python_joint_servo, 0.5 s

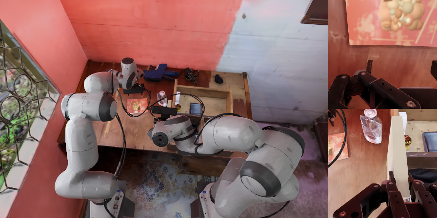R joints 63 -14 -19 -154 -78 143 -64, 385 -28 198, 66 -9 -75, -13 -99 1, 20. L joints -2 40 -8 -99 7 137 -17, 660 198 32, -1 0 -100, -9 100 0, 88. Camera -134 -18 1224, 49 1 -87, 1 -100 0
right.servo_j([1.103, -0.248, -0.329, -2.686, -1.353, 2.495, -1.109])
right.gripper.move(0.020)
left.servo_j([-0.029, 0.692, -0.144, -1.724, 0.129, 2.398, -0.305])
left.gripper.move(0.088)

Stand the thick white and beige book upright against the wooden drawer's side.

right.servo_j([1.102, -0.240, -0.332, -2.687, -1.369, 2.509, -1.092])
right.gripper.move(0.000)
